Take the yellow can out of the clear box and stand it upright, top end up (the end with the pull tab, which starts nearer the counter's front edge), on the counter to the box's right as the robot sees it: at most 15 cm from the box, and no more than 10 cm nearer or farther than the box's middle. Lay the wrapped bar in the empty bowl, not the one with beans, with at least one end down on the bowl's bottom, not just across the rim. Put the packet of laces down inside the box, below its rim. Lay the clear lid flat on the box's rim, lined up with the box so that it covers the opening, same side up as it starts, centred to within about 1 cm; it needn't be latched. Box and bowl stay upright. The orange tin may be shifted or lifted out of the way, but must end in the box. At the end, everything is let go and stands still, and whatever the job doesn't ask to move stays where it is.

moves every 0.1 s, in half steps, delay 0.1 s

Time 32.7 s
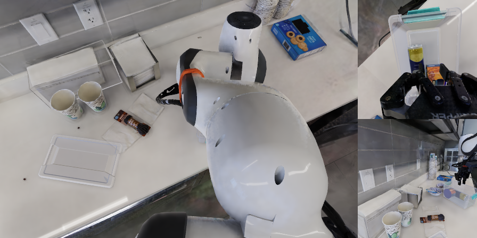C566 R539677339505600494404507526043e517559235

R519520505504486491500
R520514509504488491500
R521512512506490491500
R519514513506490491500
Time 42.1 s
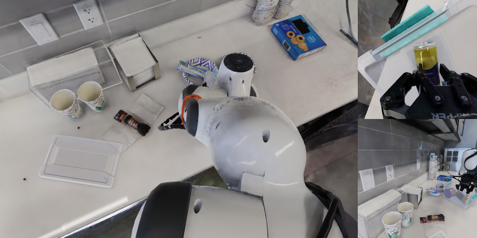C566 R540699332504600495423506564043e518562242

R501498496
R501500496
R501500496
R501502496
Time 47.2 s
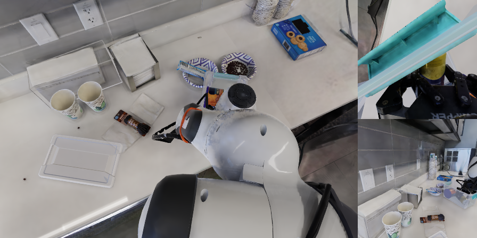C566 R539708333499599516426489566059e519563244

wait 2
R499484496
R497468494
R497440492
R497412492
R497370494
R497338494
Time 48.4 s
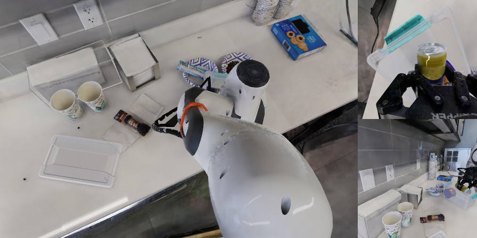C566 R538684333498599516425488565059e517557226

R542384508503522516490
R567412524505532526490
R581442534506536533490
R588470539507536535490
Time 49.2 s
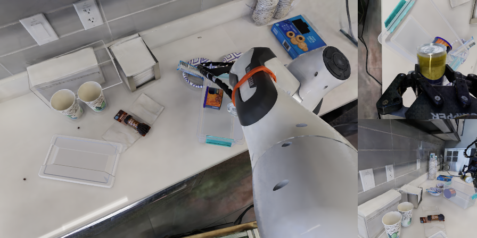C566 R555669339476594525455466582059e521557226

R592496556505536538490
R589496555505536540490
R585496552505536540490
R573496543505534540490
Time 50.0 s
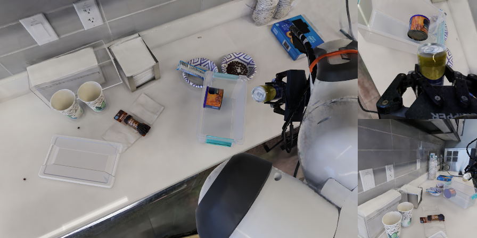C566 R577672350454576546505451587059e532565244

R525498505504536542490
R521498502504538544490
R516496499504538544490
R513498495504538546490
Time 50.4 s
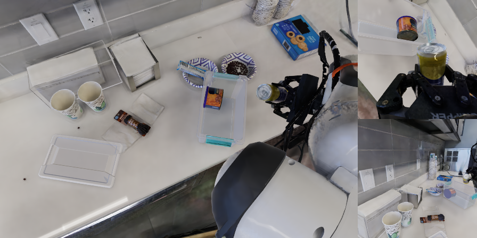C566 R581675351449564558530451582059e537568247

R510500490502538546490
R508500488502538546490
R508498488502538546490
R508496490505538548490
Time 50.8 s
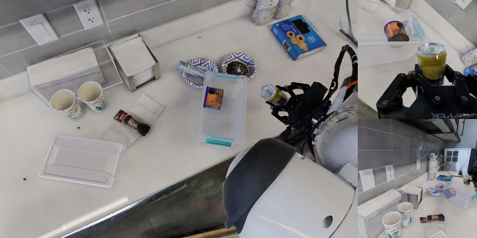C566 R583678351450552569554456572059e540569248

R506496491505538548490
R506496491505538550490
R506498489505538550490
R504498491505536550490
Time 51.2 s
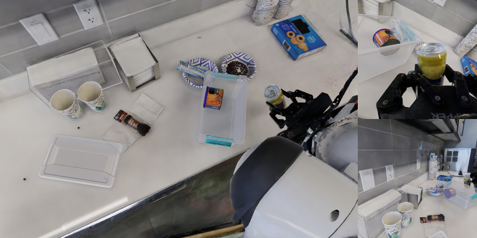C566 R585680350454540579573466559059e542571249

R504496491507536550490
R504496491507536550490
R504496491507536550490
R504494489507536550490
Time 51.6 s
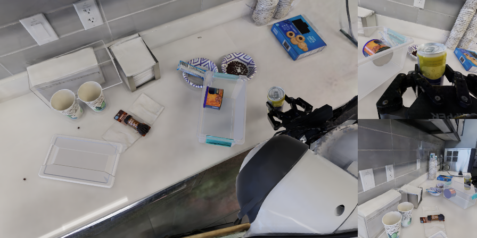C566 R588683349465528590590483540059e544572250

R504494489507534548490
R500490490507524539490
R501488492507524539490
R502488491510526541490
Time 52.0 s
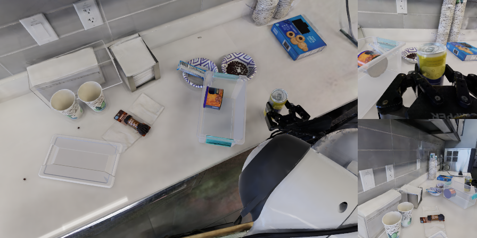C566 R589686348477520595597498524059e545573251

R501488494508522535490
R497486492507514525490
R495482493504506520490
R495478495505502515490
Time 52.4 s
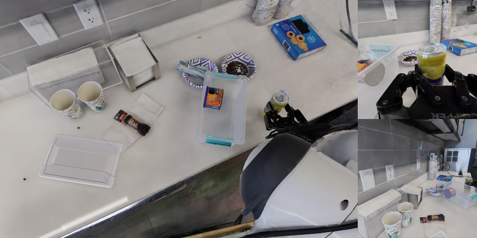C566 R590687348485515598599509514059e546574251

R495476497505500513490
R493476497504500511490
R493480495503500508490
R493484495
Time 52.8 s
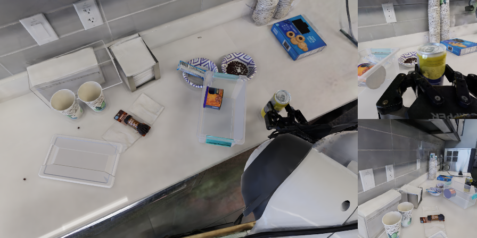C566 R590686348485513598598513513059e546574251

R493488495
R495490497
R495492497
R498496498
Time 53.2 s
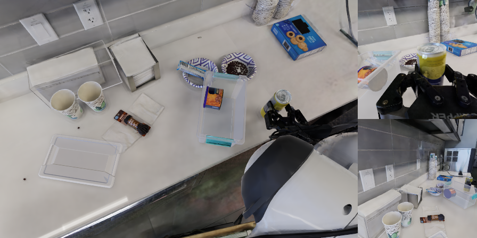C566 R590685348485512598598515513059e546573250

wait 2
R500506500
R500506500
R500504500
R500504500
R502504500
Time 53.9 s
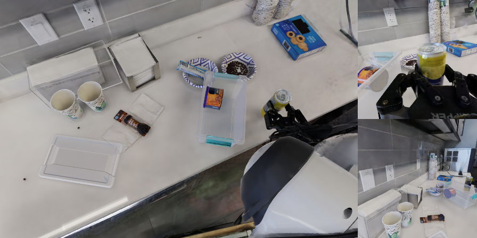C566 R589684347485512598598515513059e546573249

R502504500
R502504500
R502504502
R502504502
R502504502
R502504502
R502504502
R502514502497500496490
R502524502495498495490
R500528502495498493490
R501526504497498492490
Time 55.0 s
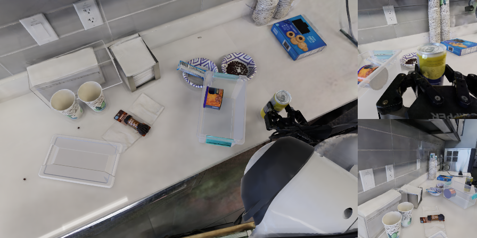C566 R589685347485514598598514513059e546573250

R501526506499498492490
R501526508499498492490
R501524508499500494490
R503524508
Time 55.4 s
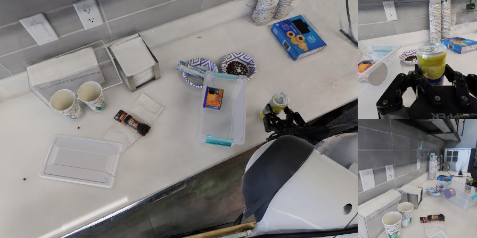C566 R589688346485515598598512513059e546574250

R504524509
R504520511
R504514511
R504510511
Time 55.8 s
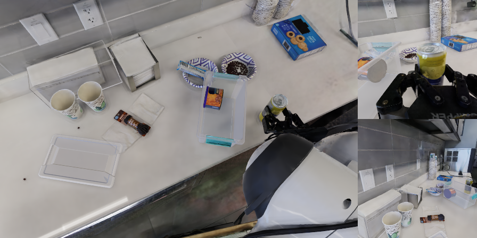C566 R589690346485516597598512513059e547575251

R504508511
R502508510
R502508510
R502508510
R501508508
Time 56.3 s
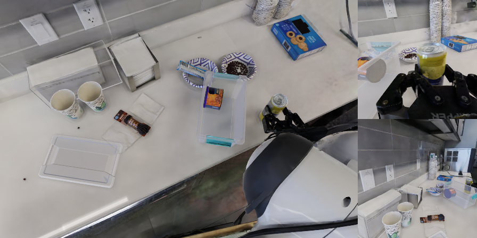C566 R589690346485516598599511513059e547575252

R501508504
R500508500
R498508498
R497508496
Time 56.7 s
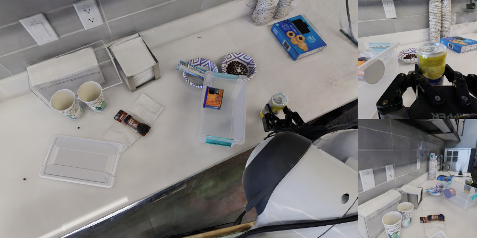C566 R590690347485515598599510513059e547576252

R497508496498498500514
R497508496498498500514
R497508496498498500514
R499504496498498500507
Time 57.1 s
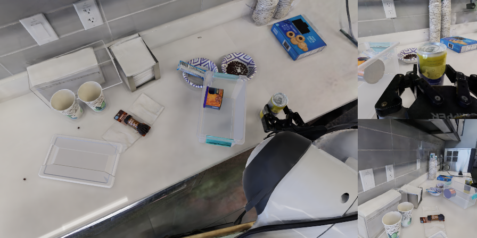C566 R590691347485516598599510513069e548576253

R504490477
R510474453
R510458433
R507442417
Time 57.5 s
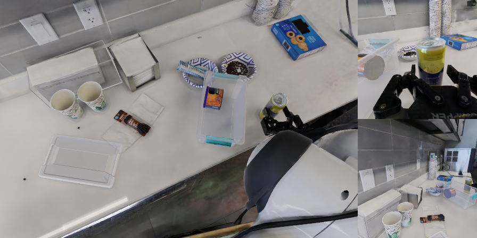C566 R591693345485517597599510514072e548576252

R494400426
R483362438502502502500
R460350450490512500500
R443356456477520496500
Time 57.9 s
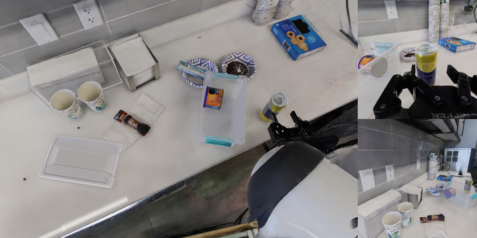C566 R593684337485517597599508513072e544570245

R427376457466526494500
R415388459462530493500
R414402455462534493500
R418412452462534491500
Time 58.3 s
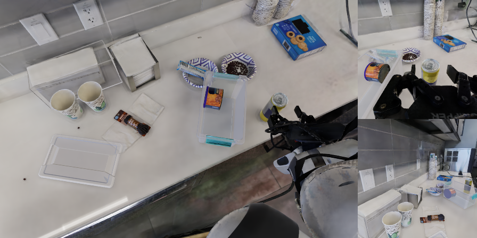C566 R587669335498534594600504501072e528558226

R441438456475524495500
R463460462487516498500
R488482466494510501500
R499498470496508503500
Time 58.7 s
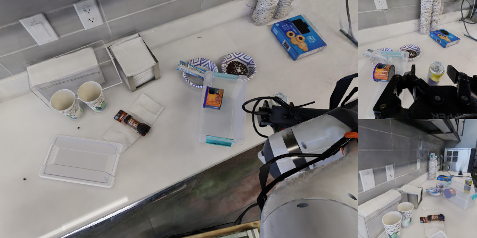C566 R578660332509546589600499491072e517555212

R500500476496506503500
R500496480498506502500
R499492484
R498488488
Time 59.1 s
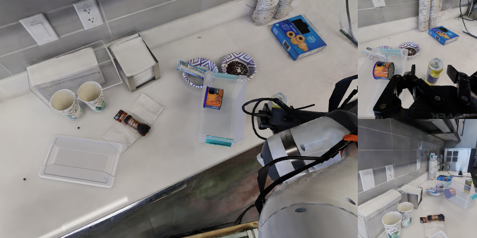C566 R578661330510547587599500488072e516555211

R499490492
R497492496
hold
hold
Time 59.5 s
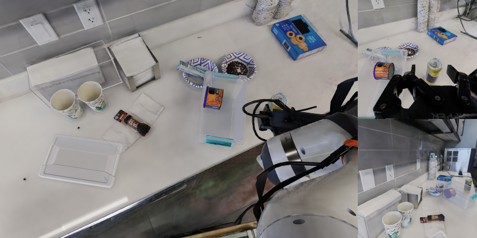C566 R578659329511547588599500487072e515555209

R500504502
R502504502
R502504502
R503504504
R503504504
R503504504
R503504504
R503504504
R503504504
R503502504
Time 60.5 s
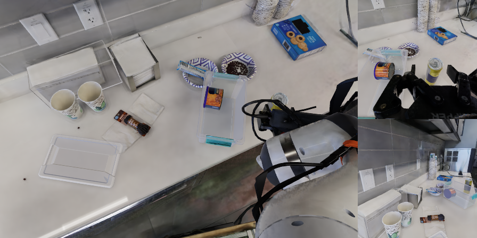C566 R578659329511547588599500487072e515555208

R503502504
R503500504
R503498504
R503496504
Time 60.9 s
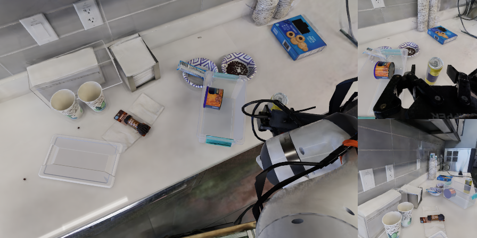C566 R578660329511547587599500487072e515555209

R501498504
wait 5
R496498503500496498500e500500500
R489498508499490494500e500500502
R475500519497482486500e503500506
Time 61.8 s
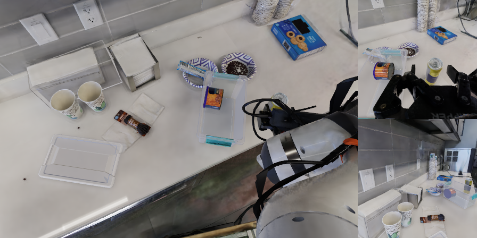C566 R578659329511547588599500487072e515555209

R459502530494470479500e504500509
R441504541493456471500e507500515
R424506551491444463500e508500521
R409508557490436455500e509500525
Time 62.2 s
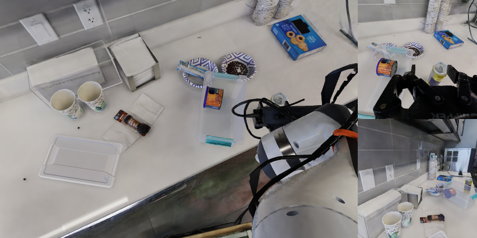C566 R572659333504548588599489502072e515555210

R395512560491426449500e510500531
R379516561492418445500e508502535
R368520559493410440500e509502539
R358524555496402436500e508502541
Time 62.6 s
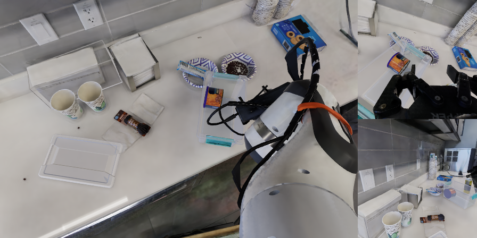C566 R559659341487553584589469533072e516555213

R348528548500396433500e504504544
R342532539501390431500e500504547
R338538528505384430500e499506549
R337540518507380430500e495506550
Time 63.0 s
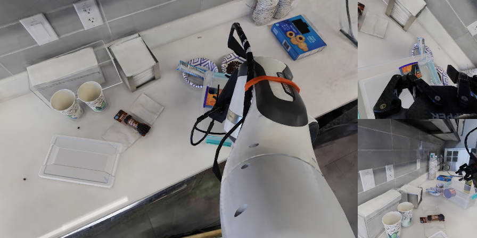C566 R533663350463563568539444573072e516556220

R337544508510376431500e493508550
R341546497512372433500e489508551
R349548487515370436500e485510550
R360550479515370438500e482510548
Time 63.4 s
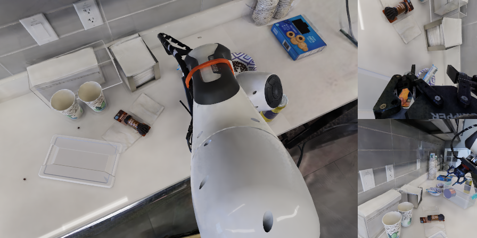C566 R509668351453575546476439575072e515557226

R371550473516370442500e480512546
R382548469514370445500e478512545
R392546467515372448500e475512543
R404542467513374451500e471514540
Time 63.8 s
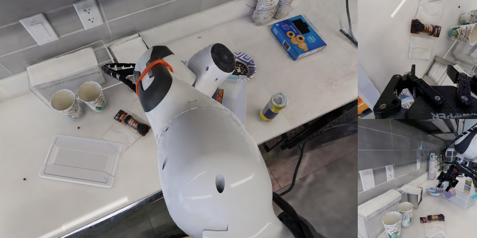C566 R484676346458589518416454528072e511558233

R417538469512380453500e470514536
R431534470510386455500e469512532
R445530476511392459500e469512528
R456526480510400464500e470512524
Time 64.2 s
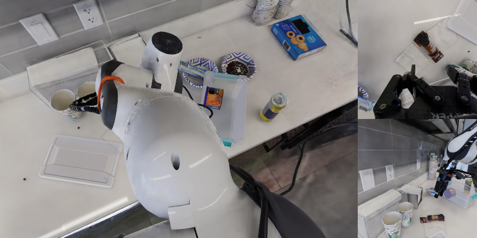C566 R468683340474597503408476469072e507560238

R465520486506408466500e473512521
R472516489504420469500e475510519
R479510494505430473500e479510516
R483506497504442477500e482508511
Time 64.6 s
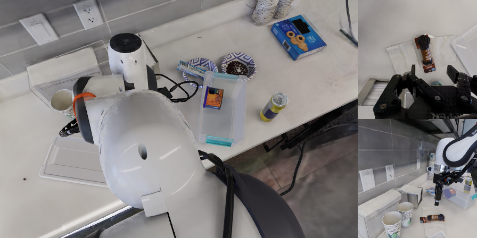C566 R461687337490599499428492431072e503562241

R487502498503454481500e485506507
R494498501501468486500e491504504
R502496502500480490500e494502503
R509494502501488492500
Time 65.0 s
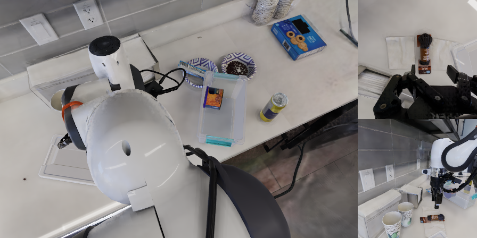C566 R458688336497600499442498418072e501563242

R511494502499492494500
R509492502499492494500
R509492502499494496500
R507494503501494496500
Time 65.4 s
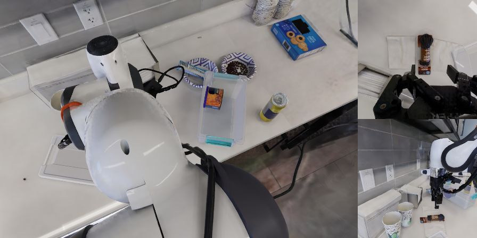C566 R458688336499600499445499416072e500563242

R506496501
R504498499
hold
hold
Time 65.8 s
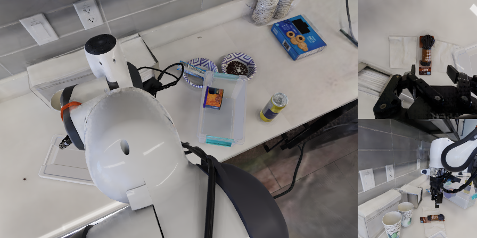C566 R458688337500600500447500415072e500563242

hold
R499528496500502500484
R499558496500502500484
R499572496500502500487
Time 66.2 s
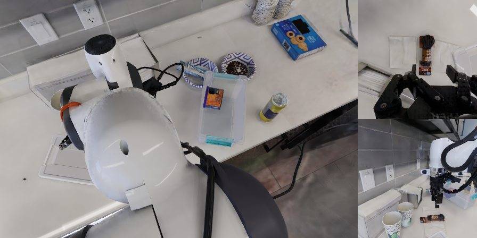C566 R459689336501600499448500415064e500563243

R498586498
R496584503
R496572503
R496560503
